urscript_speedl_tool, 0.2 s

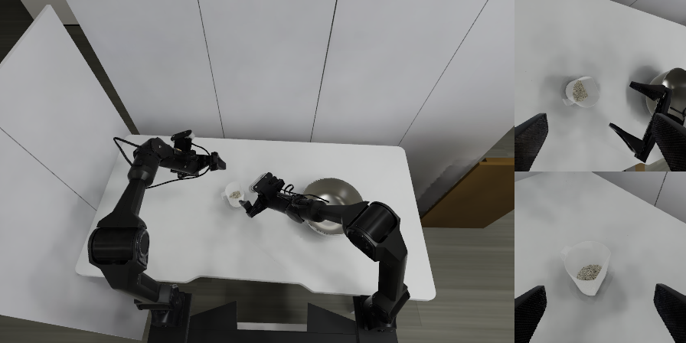R -38 917 490, -62 58 53, 68 4 74, 100. L -169 792 510, 49 82 29, 87 -48 -12, 100. Camera 1044, -2 85 53, 100 3 0

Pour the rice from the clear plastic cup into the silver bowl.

speedl(in_tool([-0.005, -0.014, 0.056, 0.24, 0.24, -0.18]), a=5) # right
rq_move(0) # right
speedl(in_tool([0.002, 0.000, -0.001, 0.00, 0.00, 0.00]), a=5) # left
rq_move(0) # left
